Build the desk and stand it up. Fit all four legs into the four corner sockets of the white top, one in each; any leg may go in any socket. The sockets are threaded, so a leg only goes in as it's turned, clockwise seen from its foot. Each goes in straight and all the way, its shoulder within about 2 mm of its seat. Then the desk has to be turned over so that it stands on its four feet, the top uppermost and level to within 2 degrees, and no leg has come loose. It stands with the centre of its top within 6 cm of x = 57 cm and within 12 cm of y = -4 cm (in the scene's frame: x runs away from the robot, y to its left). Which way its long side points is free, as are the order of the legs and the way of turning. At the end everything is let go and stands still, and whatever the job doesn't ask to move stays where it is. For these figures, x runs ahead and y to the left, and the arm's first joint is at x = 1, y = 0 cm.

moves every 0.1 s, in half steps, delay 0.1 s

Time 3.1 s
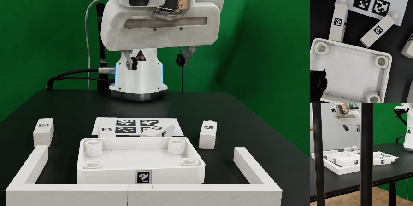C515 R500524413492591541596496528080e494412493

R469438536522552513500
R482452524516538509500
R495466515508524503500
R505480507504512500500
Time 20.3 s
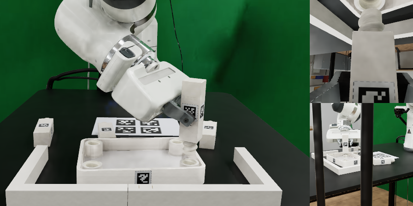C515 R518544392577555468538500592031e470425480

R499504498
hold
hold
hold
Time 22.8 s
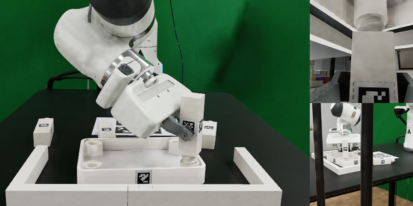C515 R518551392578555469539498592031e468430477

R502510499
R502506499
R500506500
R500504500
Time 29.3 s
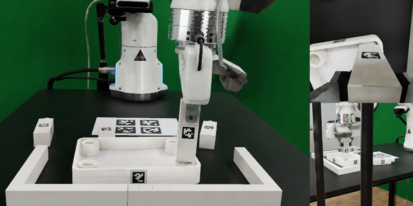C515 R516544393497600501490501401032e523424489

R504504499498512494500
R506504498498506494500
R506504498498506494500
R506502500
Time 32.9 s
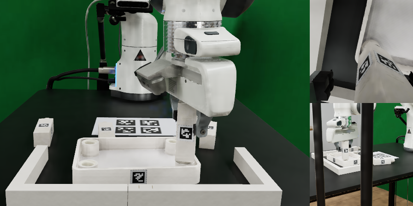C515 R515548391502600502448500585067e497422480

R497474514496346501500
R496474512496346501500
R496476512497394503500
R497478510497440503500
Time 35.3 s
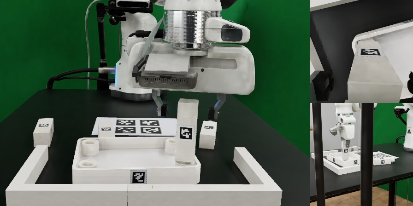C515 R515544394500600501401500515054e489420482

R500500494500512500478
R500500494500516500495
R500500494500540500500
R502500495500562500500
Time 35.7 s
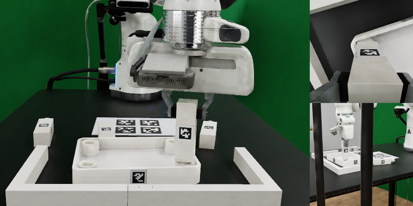C515 R514544393500600501403500525032e490420482

R503500497500598500500
R504500499500624500500
R504498500501640497500
R504498500500646496500
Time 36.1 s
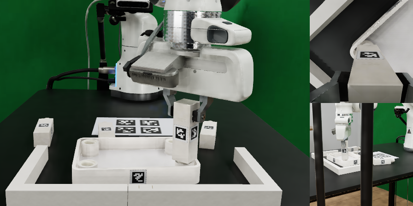C515 R514545393498600500432499573032e493420482

R505496502500648496500
R505494502500650496500
R505492502500652496500
R505492502499652496500
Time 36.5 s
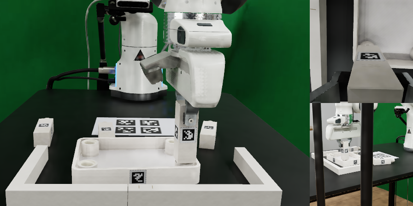C515 R514545393498600500504500600032e498420483

R507492502499652496500
R507492502498650494500
R507492502498650494500
R507494502496650495500
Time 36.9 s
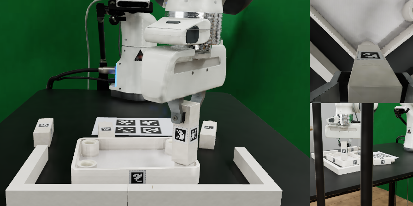C515 R514544393498600500575501567032e503420484

R505496502499650496500
R507498502499652496500
R507500502499652496500
R507502502499650496500
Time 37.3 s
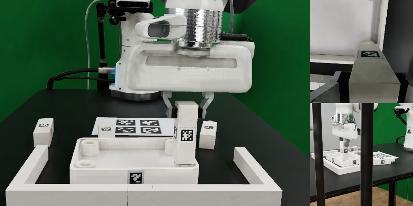C515 R514544393498600499600502493032e508420485

R507500502500650496500
R508500503500650496500
R507498502500650496500
R506498500500650496500
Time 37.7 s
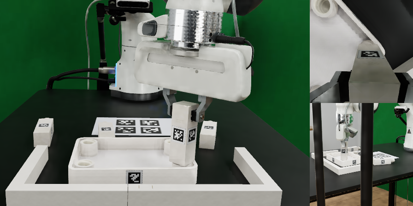C515 R514544393498600499564501423032e513421486

R507498497500650496500
R509498496500650496500
R510498494502604495500
R512500493502558495500
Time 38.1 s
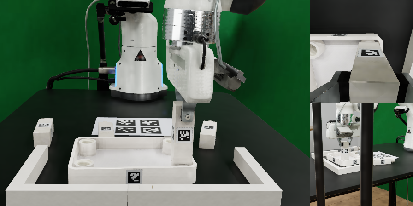C515 R513544394497600499495499400032e517422488

R512500493502526495500
R510500494502512495500
R510500494502508495500
R513500495502506495500
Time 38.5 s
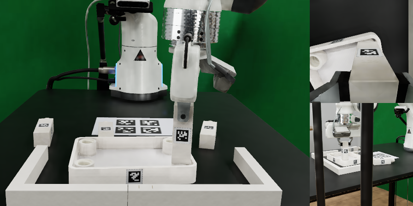C515 R513544393498600500486499401032e519422488

R511500496
R511500496
R507500497
R504500499
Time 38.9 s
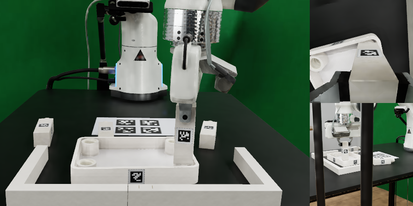C515 R515544393499600501483500401032e520423488

hold
hold
hold
R497478499500498500526
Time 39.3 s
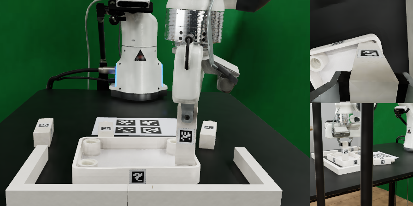C515 R515544393500600501483500401032e520423488

R497454499500498500526
R503430512502484495514
R508410525505472490500
R515416548509454484500
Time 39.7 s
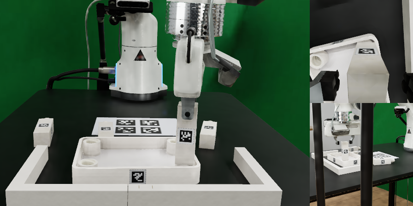C515 R516539392501600502488502401057e519421490

R515428565513440478500
R514450580514430475500
R513470587514426475500
R513486589514424475500
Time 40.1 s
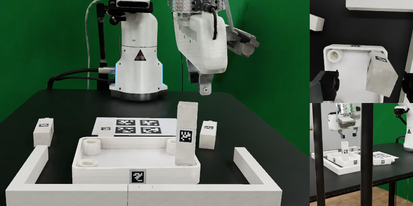C515 R520532400511599511521509403057e514416493

R515496587514424475500
R516508586514424475500
R518514583514424475500
R518526583514426475500
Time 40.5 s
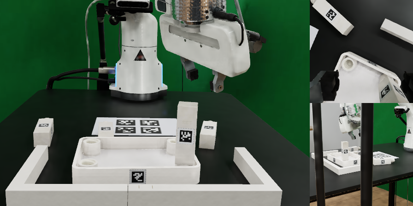C515 R524534411517595526558512419057e511414494

R518536583516426474500
R517552581516426474500
R515566578518426474500
R515586576518428474500
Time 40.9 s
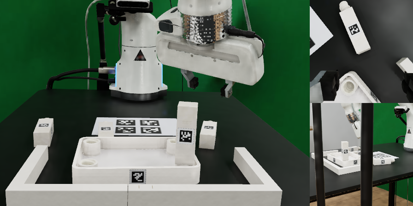C515 R529541423517590541586507449057e512416492

R515598576520432475500
R510590563515452483500
R507574551509472490500
R502542527502486495500
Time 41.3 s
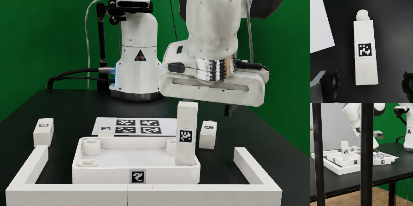C515 R531555434511584554597502476057e515421487

R499514509498494494500
R497498499496498495500
R496490495494500496500
R496490495495502498500
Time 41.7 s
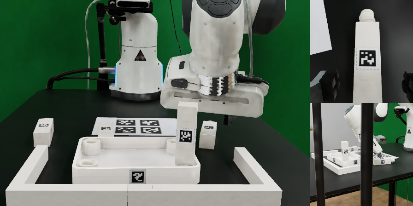C515 R531558435510583555598502479057e516424485

R496490495495502498500
R497490499
R498490501
R498492505
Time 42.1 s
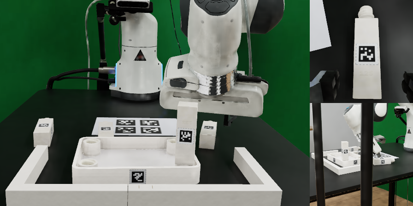C515 R531558434512584553597500477057e515423485

R497494508
R497498510
R497500508
R496502506
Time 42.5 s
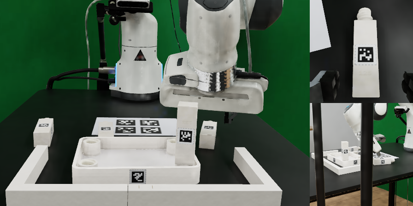C515 R531557435513584553597499477057e514422485

R496502501
hold
hold
hold
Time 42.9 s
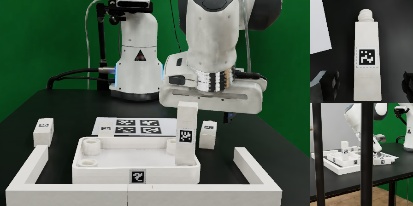C515 R531557435513584553597500477057e514422485

hold
hold
hold
hold
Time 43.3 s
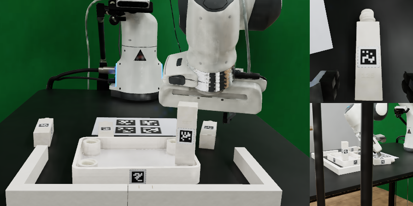C515 R531557435512584553598500478057e514422485

R505518517
R508536538500498500500
R511554549
R513566555
R511562545
R511558534
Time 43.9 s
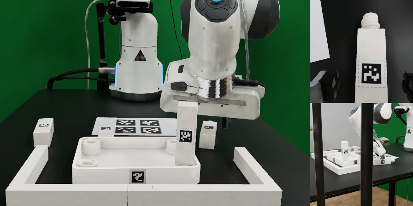C515 R532563442509584553598502480057e515423485

R510542520
R510528509500504496500
R508518503500504494500
R510514503502504493500
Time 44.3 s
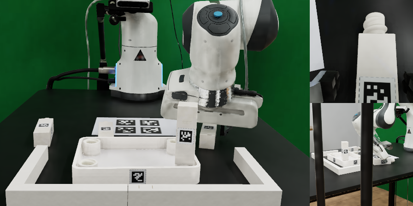C515 R532567444508585553598503481057e517425484

R510512503502504493500
R510512503502504493500
R507512502
R503512501
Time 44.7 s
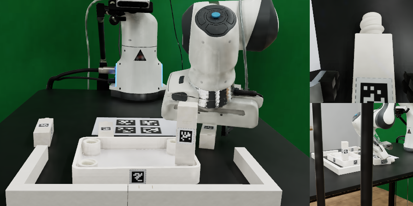C515 R533567444511584553598500479057e517425484

R502508499
R501504497
R502500495
R502498495
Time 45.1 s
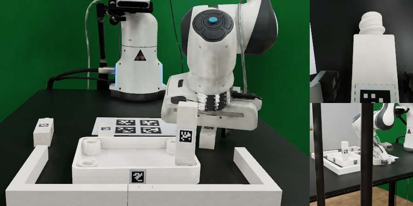C515 R533569445512584553598500479057e517426483

R500498494
R500498496
hold
hold
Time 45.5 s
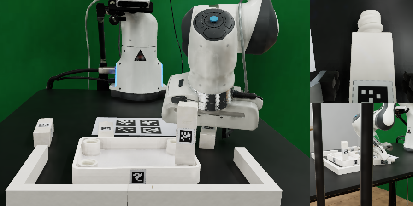C515 R533568444512584553598500479057e517426483

hold
hold
R500500500501500502466
R500500500501500502466
R498500501501500502480
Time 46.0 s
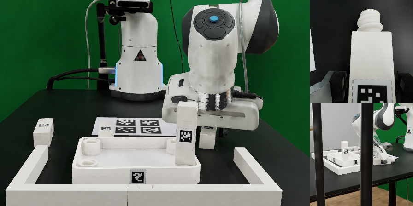C515 R533568444512584553598500479031e517426483

R498500501501500502493
R498500501501502502493
R498500501500502500493
R497458499
R495414498500500500490
R477396481491490499490
R461386466480480497490
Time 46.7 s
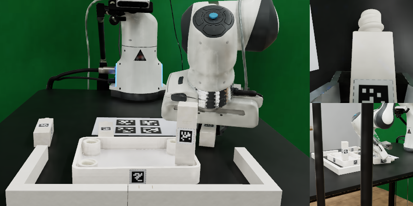C515 R532564442512584553598499480031e516423485

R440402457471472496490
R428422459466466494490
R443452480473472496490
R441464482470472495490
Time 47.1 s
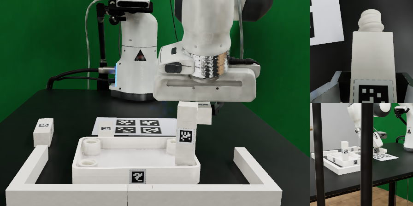C515 R525552433508591541600495492031e511417491

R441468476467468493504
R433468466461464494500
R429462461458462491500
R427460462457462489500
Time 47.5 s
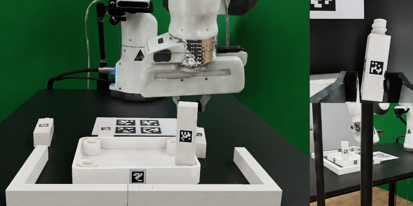C515 R518550426506596526599492507023e508414493

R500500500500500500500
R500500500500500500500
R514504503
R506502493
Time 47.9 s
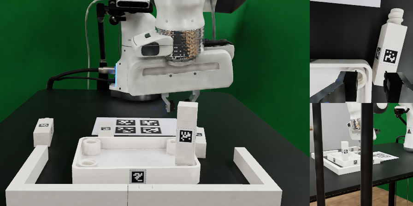C515 R515549425507597522599490511023e506413494

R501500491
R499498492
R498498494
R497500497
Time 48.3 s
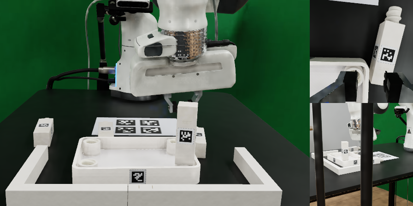C515 R516549424507597521599490512023e506413494

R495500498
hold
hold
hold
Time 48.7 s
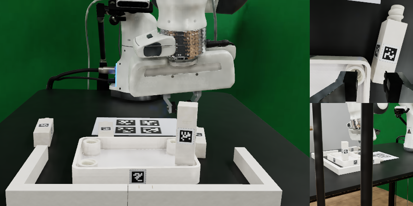C515 R515549424507598521599490513023e506413494

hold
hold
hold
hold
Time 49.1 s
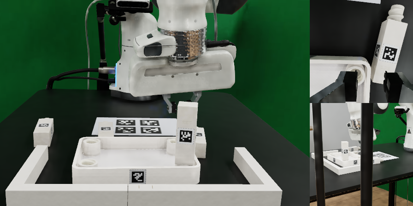C515 R515549424507598521599491512023e506413494

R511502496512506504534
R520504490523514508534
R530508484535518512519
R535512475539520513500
